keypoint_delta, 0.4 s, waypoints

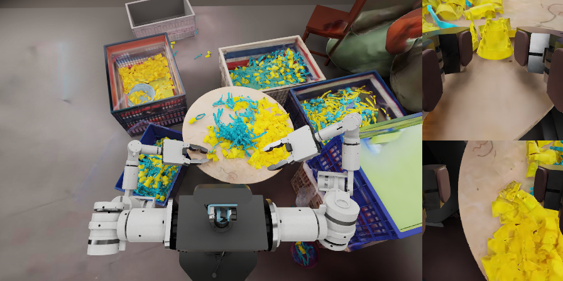R 312 1182 490, -64 76 -6, -9 0 100, 101. L -45 1326 572, 91 40 6, 7 0 -100, 57. Camera 1354, -1 89 46, 100 1 0

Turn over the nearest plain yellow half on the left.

R500500500500500496499500505 L504503501499499498500500498
